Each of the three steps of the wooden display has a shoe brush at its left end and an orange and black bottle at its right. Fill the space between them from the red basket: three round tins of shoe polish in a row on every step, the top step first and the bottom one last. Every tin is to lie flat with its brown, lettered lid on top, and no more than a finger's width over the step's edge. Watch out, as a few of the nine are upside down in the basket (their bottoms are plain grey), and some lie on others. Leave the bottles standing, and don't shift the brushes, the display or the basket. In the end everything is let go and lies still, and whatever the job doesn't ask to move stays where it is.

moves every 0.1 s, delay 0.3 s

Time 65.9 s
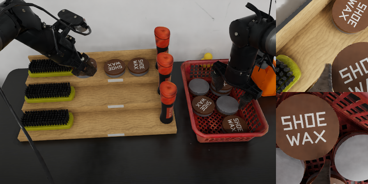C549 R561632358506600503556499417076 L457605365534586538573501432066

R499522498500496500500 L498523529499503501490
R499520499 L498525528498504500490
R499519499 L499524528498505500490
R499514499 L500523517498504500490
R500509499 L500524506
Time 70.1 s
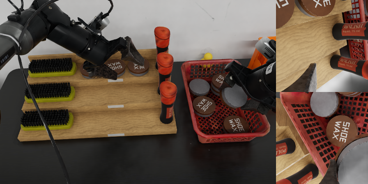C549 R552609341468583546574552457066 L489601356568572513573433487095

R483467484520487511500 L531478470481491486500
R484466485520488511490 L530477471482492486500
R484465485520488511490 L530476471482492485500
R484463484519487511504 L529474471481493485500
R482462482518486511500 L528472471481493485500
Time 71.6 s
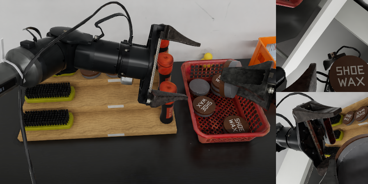C549 R536575322420525554548580535066 L520577328596528502522422559095

R498492500502499502504 L508490490497500496500
R498494500 L507491490497500497500
R498496500501499501490 L505492491498501498500
R499497500 L503493493
R500499500500500500504 L502494494
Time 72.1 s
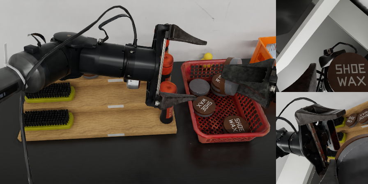C549 R536573322419522554547581537066 L523575327597524503517424563095

L501494494
R500500500500500500490 L501494494
L502494494
R500501500500500500504 L501495494
L501496495
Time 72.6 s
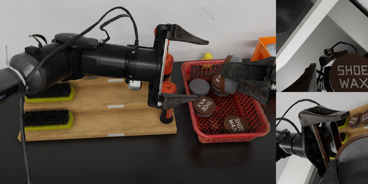C549 R535572323419521554546581537066 L523574326597524503517424563095

R500501500500500500490 L500498497
L500499498
R500501500500500500504
hold
R500501500499500500490
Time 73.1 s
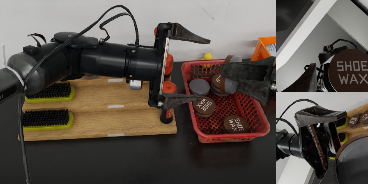C549 R535572323419521554546580538066 L523573325597523502517424563095

hold
R500501500499500500504
L506500499500500500494
R500501500500500500490 L512499497500500500494
L517499497
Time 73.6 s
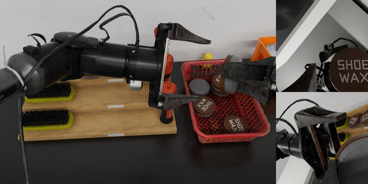C549 R535572323419521554546580538066 L523573325597523502517424563095

R500501500500500499504 L518499500
L513501503
R500500500500500500490 L510502504
L509503503
R501500500500500500504 L510503503
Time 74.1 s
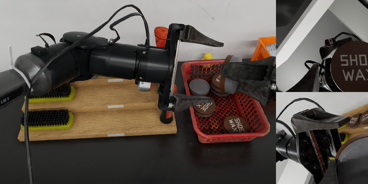C549 R535572322419521554546581537066 L529571322597522500518424562090

R500500500 L508504503
R500500500500500500490 L508503503
L508503503
R500500500500500500504 L509502503
L506503504
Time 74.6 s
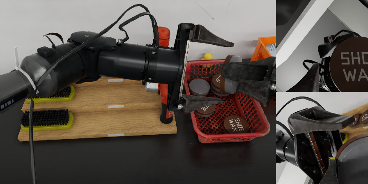C549 R535572322419521554546581537066 L532571320597523500518424562090

R500500500500500500490 L504504505
L502504506
R500500500500500500504 L502504507
L502504507
R500500500500500500490 L501505507
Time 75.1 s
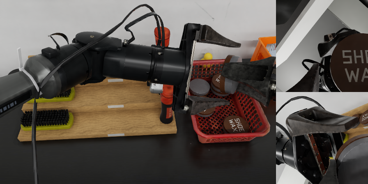C549 R535572322419521554546581537066 L534570319597523500518424562090

L501505505
R500500500500500500504 L501504503
L501502502
R500500500500500500490
hold
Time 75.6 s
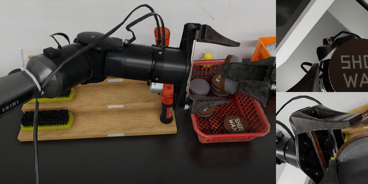C549 R535572322419521554546581537066 L534571321597523502517424563090

R500500500500500500504
hold
R500500500500500500490 L500500500500500499491
L500500500500500499491
R500500500500500500504
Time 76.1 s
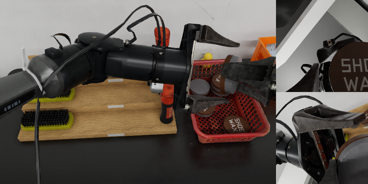C549 R535572322419521554546581537066 L534571321597523502517424563090

hold
R500500500500500500490 L499502499
hold
R500500500500500500504
hold
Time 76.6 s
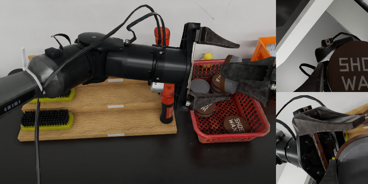C549 R535572322419521554546581537066 L534571321597522502516424563081

R500500500500500500490 L499501500500500500477
L500500500500500500477
R500500500500500500504 L500499500500500500489
L500499500500500500493
R500500500500500500490 L500499500500500500493
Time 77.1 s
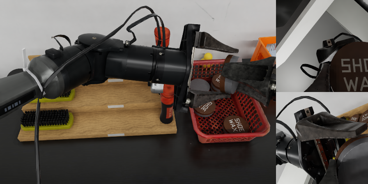C549 R535572323419521554546581537066 L534572321597523502516424563066

L500499500500500500493
R500501500500500500504
hold
R500500500500500500521
R500500500500500500521
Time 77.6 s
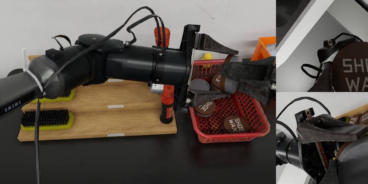C549 R535572323419521554546581537066 L534572321597523502516424563066

R500500500500500500513
hold
hold
hold
hold
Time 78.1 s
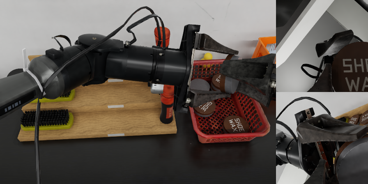C549 R535572323419521554546581537086 L534572321597523502516424563066

R506502501498501498500 L490503506501500501490
R512505503496503496500 L481506512503500502490
R515512514492507491488 L477509511509503506490
R514518524489511488488 L477512509514506510490
R515524533487514486494 L480513504518508513490
R517528538486516485500 L481513503519509513490
R517529539486517485500 L480514503520509514490
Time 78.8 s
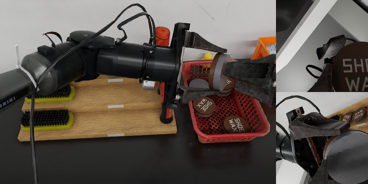C549 R538575325422531555553579530075 L528574324596527502521421558066

R517528538486518486500 L480514503520509514490
R518527538488518486500 L479515503520508514490
R518525538489519486500 L479514503520508514490
R518524538490519486500 L479513503520508513490
R518523538491519486500 L479510503521508513490
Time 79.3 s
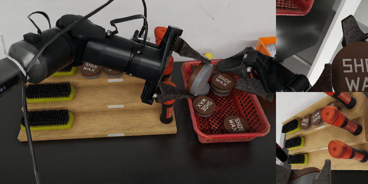C549 R543588338443558559572569501075 L521579325589546500543416534066

R518523537492519486500 L479508503522508513490
R517523537493519486500 L478508504522508513490
R516524535493520486500 L478509505522508513490
R516524534493520486500 L478511506522508513490
R516524533493519485500 L478513507522507513490
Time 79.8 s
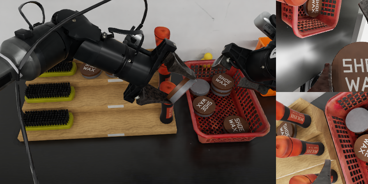C549 R550600353476578558582548469075 L513586326578563503563422504066

R517524533494519484500 L478514508522506513490
R516525532494519484500 L478514508522506513490
R516525532494519484500 L479514509522507513490
R516525530494518483500 L480514509522507513490
R516525529494517483500 L481514509522508514490
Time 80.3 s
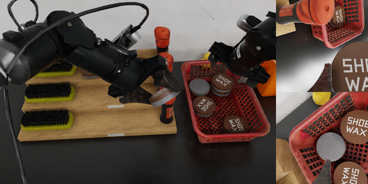C549 R555611364506586551579527446075 L505592328567573512574436480066

R514528524495516483500 L482514509522508514490
R512529520495515484500 L483514510522508513490
R509519512497511489500 L488508508516505509490
R505508506500506494500 L489508510516505509490
R503499503502502497500 L489509512518506510490
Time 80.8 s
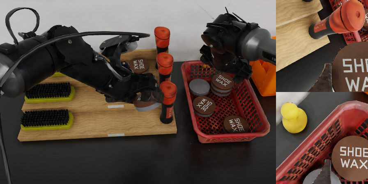C549 R560624375536585538569503427075 L498600330554580525581458458066

R501495504503501498500 L490511514520507511490
R501496504 L492510514519507510490
R501496504 L494507513517506509490
R501498503 L496503510512504506490
L498502509510503505490
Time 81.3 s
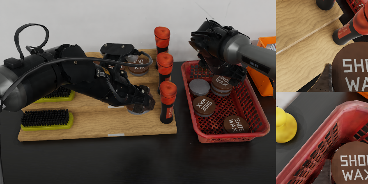C549 R561626376542584534565498424075 L494606334546581537581479445066

L499502508509503504490
L499504509509503505490
L499506509509504505490
L499507509509504506490
L499507508508503505490
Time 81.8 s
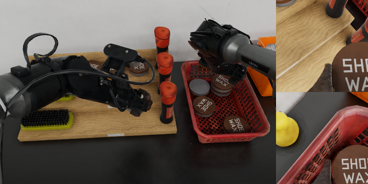C549 R561626377543583535565499424075 L493607337542579545579491440066

L500504506506502503490
L500503504504501502490
L500502503503501501490
L500502502
L500501502
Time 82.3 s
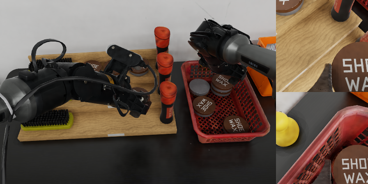C549 R561626377543583535565499424075 L492609339540578549578500437066

L500501502
hold
hold
hold
hold
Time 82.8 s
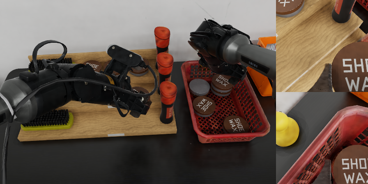C549 R561626377543583535565499424075 L492609340540577550577501437066

hold
R501509499 L500506509
R502517499 L500512519
R501523499 L499516528
R500524499 L499514534500499498504
R500521500 L499512537501499498490
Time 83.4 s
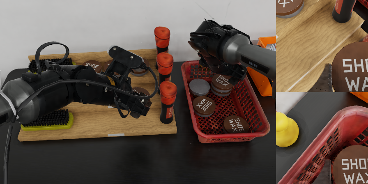C549 R561628377544583535564499423075 L493613342539578548575503434066

R500518500 L500512536501499498493
R500512500 L500506525501498498493
R500508499 L501505522501498498493
R500505499 L502503521501498498490
R500504499 L502503522501498498490
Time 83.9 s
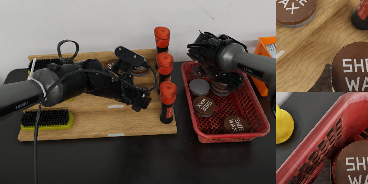C549 R561634377543583535564499423075 L493621353540578548575503434066

R500504499 L500502518501498498490
R500504499 L500501515501498498490
R500503499 L500501513500497498490
L501500512500497498490
L500500511500498498490
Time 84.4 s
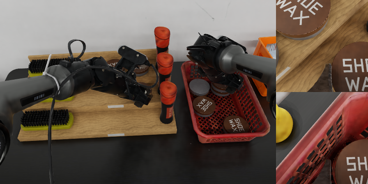C549 R561635377543583535564499424075 L494624359539578548575503434066

L499500508501498498490
L498502506501498498490
L498501505501498498490
L497501504
L497500503
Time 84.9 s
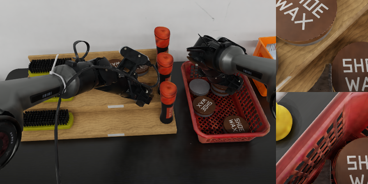C549 R561635376543583535565499424075 L495627361539578549575503434066

L497499502
L497498502499498498490
L497498502499498498490
L497498502
L499499501
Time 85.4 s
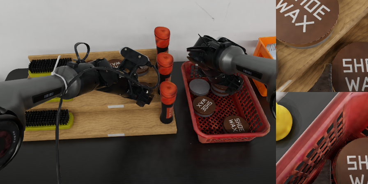C549 R561635376543583535565499424075 L495627362540577549575503434066

hold
hold
hold
R500500500500500501484
R500500500500500501484
R500500500500500500492
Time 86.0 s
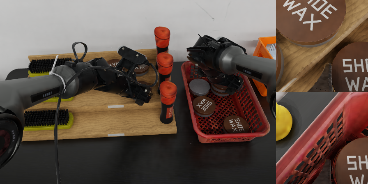C549 R561635376543583535565499424071 L494627362540577550577502436066

R500500500500499500493
R500499500500500500493 L500499500500500500514
R500500500500500500493 L500499500500500500511
L500499500500500500506
hold
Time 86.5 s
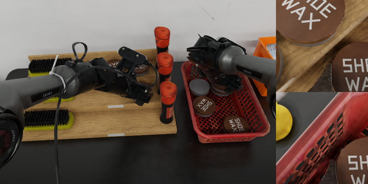C549 R561635376543583536565499424066 L494627362540577549576502435073

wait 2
R499487498500498500490 L499489499
R499474497500497500490 L499477499500499500500
R494467488500489500490 L490473492501496500506
R491465479501483499490 L480473485502493500506
R485470471501478499490 L473480479501492500500
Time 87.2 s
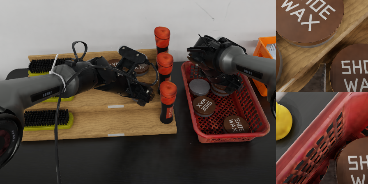C549 R561634376542583536566499425066 L494625362540578548576501435076

R480476470502475499490 L469488476500491500500
R479479470503474499490 L467491476501491500500
R478480470503475499490 L467492476502491500500
R478481469503475500490 L467491476502492500500
R476482469503476500490 L467492476502493501500
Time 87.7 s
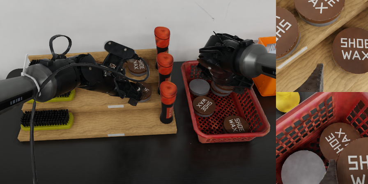C549 R556622363530583547586498448066 L484617352534578553583501444081

R475483469503476500490 L467492476502494501500
R474484470502476499490 L467493476502494500500
R473485470502476499490 L467493476502495500500
R472486470502477500490 L467494475501495500500
R469487469502478501490 L468494475501496500500
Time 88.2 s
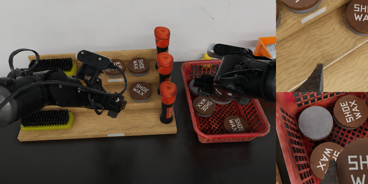C549 R548617350514582555597499476066 L472614342529578556587502451081

R468488470501478501490 L469495473500497500500
R466489471501478501490 L469496471499498500500
R465489472501479501490 L469496471499498500500
R463490474500479501490 L470496470
R461490476500480501490 L470497470499498500500
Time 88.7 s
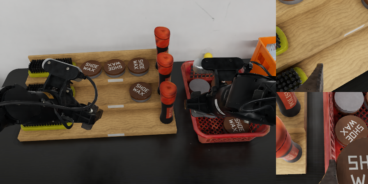C549 R536613337497582558600499507066 L459610332526577559590503457081

R458491480500480501490 L471497470
R456490483500480502490 L471496471
R453489491500480503490 L472496471499500500500
R450490496500480502490 L472495470499500500500
R450493502500481502490 L473495470
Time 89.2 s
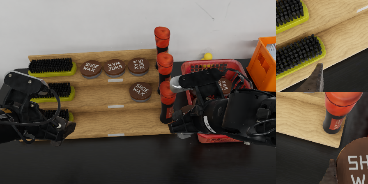C549 R522611326481583553594499535066 L445607320524577560592503460081

R450494506500481501490 L474495470498500500500
R451495511500481501490 L485498480
R452495514500481501490 L496500489
R454495518500481502490 L501501495
R456495522500482502490 L502501498
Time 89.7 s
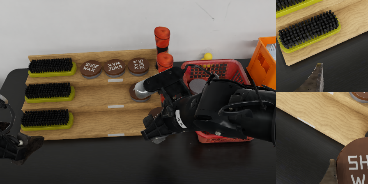C549 R503610326468584545581500558066 L433603309522577559592503462081

R471495517500488502490 L502501499
R476495516500490501490 L502501499
R478496516499491501490 L502501499
R477496517500490501490 L502501498
R484496512500493501490 L501501498
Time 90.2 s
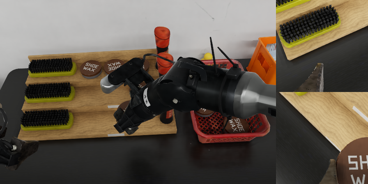C549 R487611332459584534565501576066 L433603309523577559592502461081

R486496510500494501490
R487495509500495501490
R487495510500496501490
R489495509500496501490
R490495508500497502490
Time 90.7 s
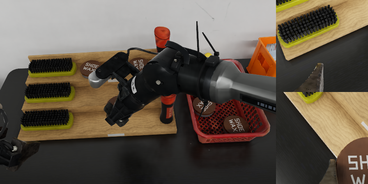C549 R481611336456585530557501582066 L433603308523578559592502461081

R491495508500497502490
R491494508500497502490
R491494508500497501490
R493494506
R495495504
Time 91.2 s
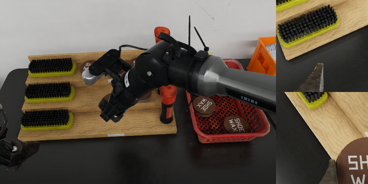C549 R478612339455585527553502585066 L433603308523578559592502461081

R497495503
R497494503
R497494503
R497494503
R498495502
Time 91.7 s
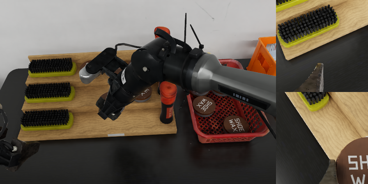C549 R477612339455585526552501585066 L433603308523578559592502461081

R499497501
hold
hold
hold
R500505511
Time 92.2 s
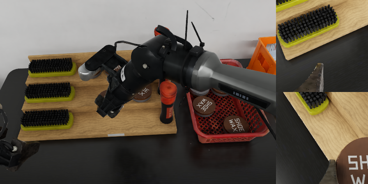C549 R476610340453585526552502585066 L433603308523578559592502461081

R500511521
R500516530
R500518534
R499517534
R499517534
R499516533
